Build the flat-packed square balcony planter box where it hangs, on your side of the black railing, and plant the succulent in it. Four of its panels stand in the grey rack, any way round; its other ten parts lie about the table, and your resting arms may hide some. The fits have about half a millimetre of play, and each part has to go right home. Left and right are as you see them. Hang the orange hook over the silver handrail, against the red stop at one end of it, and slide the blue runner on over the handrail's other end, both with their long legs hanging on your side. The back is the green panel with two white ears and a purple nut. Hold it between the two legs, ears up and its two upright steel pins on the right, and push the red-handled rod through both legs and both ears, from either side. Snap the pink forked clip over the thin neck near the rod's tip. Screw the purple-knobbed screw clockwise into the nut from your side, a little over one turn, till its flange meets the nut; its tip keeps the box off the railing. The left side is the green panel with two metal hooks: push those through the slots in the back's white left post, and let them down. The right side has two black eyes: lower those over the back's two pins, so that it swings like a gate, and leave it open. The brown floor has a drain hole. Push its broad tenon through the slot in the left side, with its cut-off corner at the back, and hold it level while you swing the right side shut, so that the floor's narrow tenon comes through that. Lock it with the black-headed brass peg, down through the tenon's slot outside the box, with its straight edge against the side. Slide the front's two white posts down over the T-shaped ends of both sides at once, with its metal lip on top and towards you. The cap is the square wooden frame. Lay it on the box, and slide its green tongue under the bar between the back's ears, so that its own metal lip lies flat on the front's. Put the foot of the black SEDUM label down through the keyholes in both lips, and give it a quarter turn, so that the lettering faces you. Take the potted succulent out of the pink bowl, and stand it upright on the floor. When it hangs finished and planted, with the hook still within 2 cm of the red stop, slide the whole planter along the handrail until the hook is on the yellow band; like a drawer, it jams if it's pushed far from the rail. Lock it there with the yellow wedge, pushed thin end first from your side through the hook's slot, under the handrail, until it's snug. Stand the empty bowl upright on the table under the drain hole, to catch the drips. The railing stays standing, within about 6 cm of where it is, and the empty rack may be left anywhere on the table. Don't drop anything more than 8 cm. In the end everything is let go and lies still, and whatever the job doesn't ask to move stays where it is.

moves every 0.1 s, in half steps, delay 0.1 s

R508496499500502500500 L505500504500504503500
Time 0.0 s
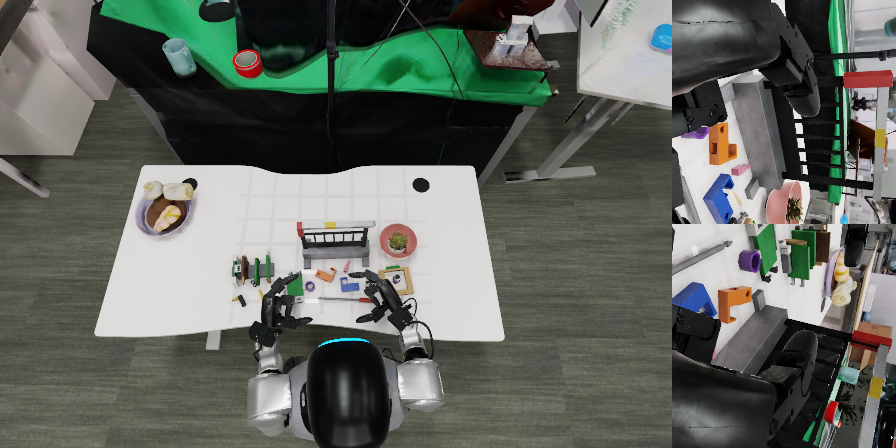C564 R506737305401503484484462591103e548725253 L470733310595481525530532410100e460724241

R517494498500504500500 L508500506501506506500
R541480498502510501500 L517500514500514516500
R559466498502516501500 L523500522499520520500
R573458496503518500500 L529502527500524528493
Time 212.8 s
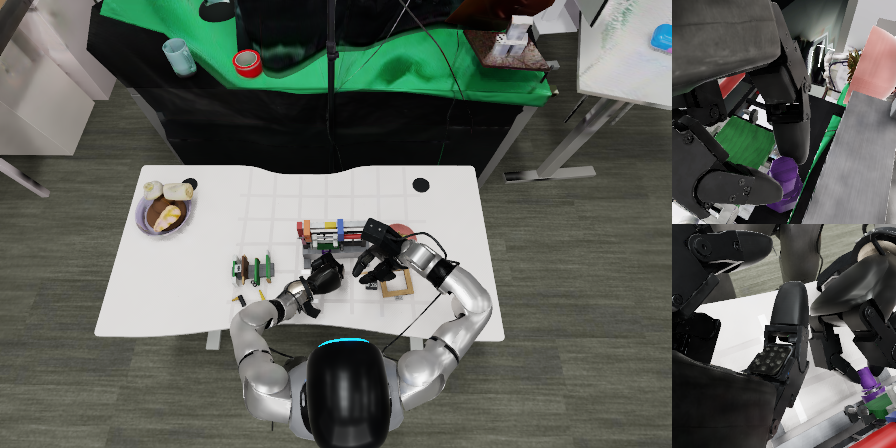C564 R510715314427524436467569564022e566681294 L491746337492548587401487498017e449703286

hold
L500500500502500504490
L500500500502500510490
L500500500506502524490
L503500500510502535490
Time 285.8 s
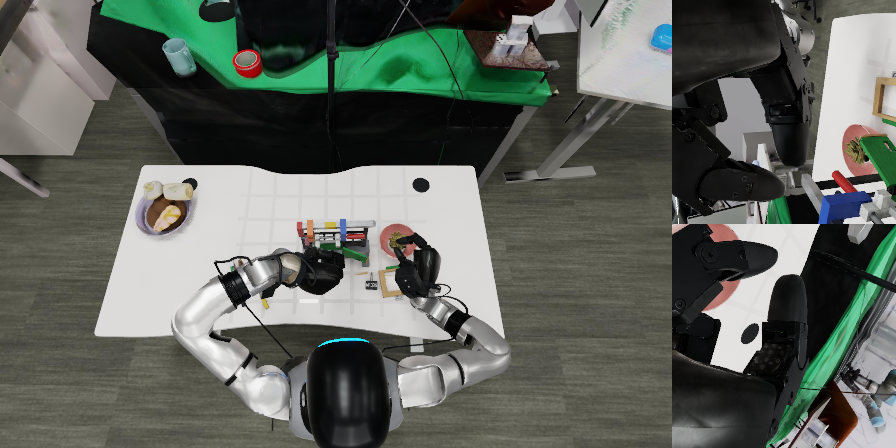C564 R533718337426531560543454578010e577695272 L490693321512549586446431547012e436656281

R509472502531496463500
R493486496529496462500
R482500493528496461500
R460508485530492465500
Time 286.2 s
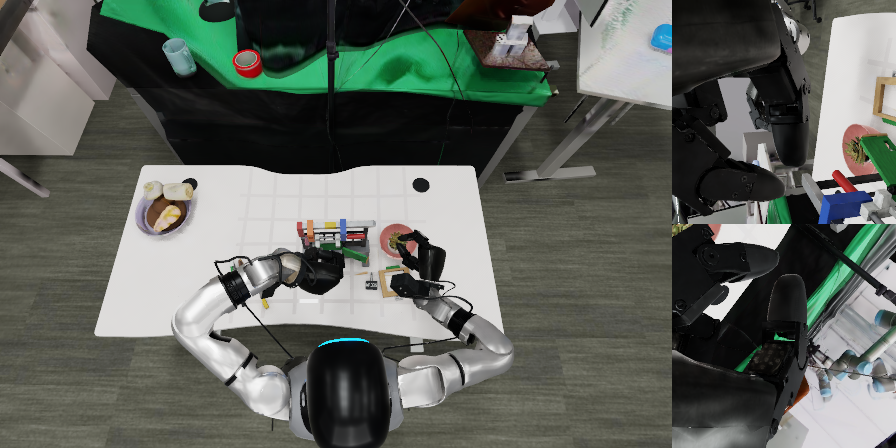C564 R533715338431535564529433568009e577694272 L490693321512549586446431547012e436656281

R444510479530488468500
R438504474534488471500e480542502
R438498469537488474500e478544498
R446486468541488479500
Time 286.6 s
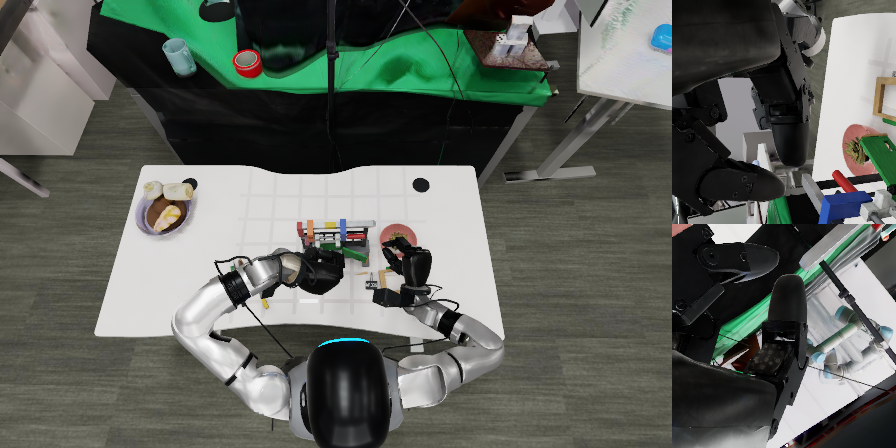C564 R524717334432534565512418556009e575699274 L490693321512549586446431547012e436656281

R454476467544490482500
R463476464543490483500
R467474462543492486500
R478472464544494485500e493522481
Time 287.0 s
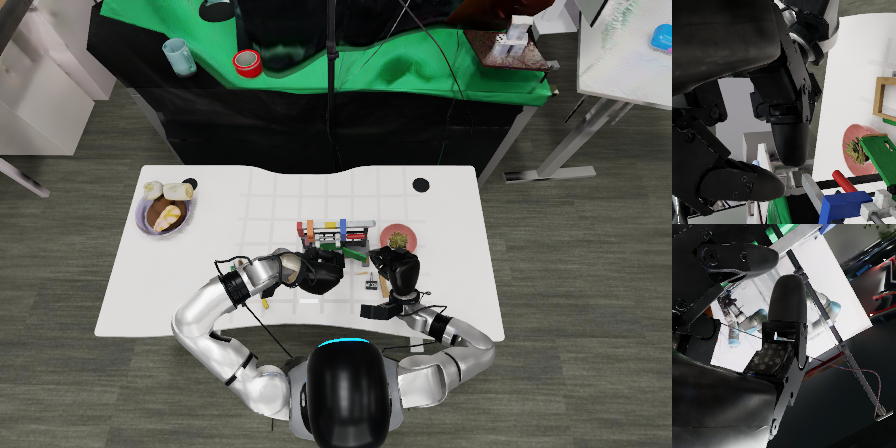C564 R516713330431524568501406534009e572704274 L490693321512549586446431547012e436656281

R485470464543494486500e495522475
R496468471544496482500
R501468474544498479500
R505478475537500474500
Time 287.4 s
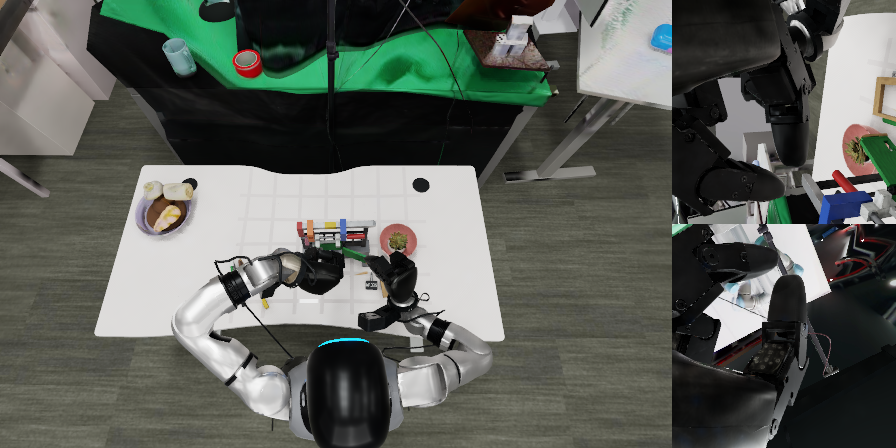C564 R514708325430512571492401509009e572706271 L490693321512549586446431547012e436656281

R507484480534502471500e508498481
R509492486530504468500e510498479
R506496492527504465500
R505506504522506458500
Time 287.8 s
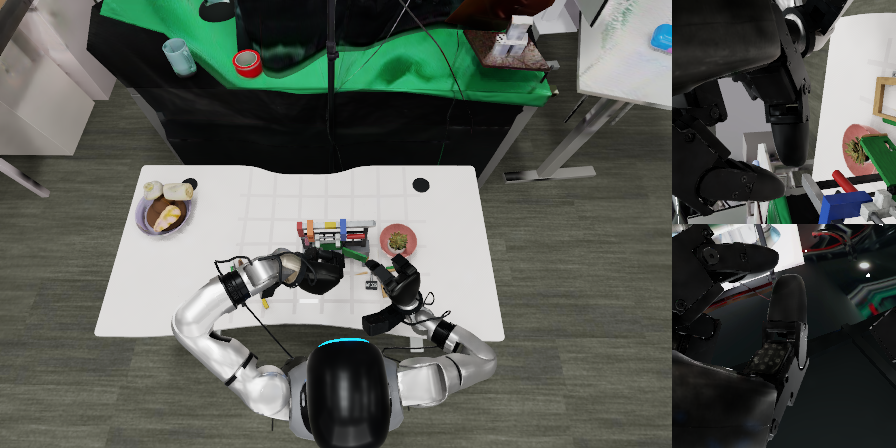C564 R516704323432508573475404488009e573705269 L490693321512549586446431547012e436656281

R504516511515510458500
R502524520510514456500
R502534525505516457500e500500500
R499540533499518457493e496504505
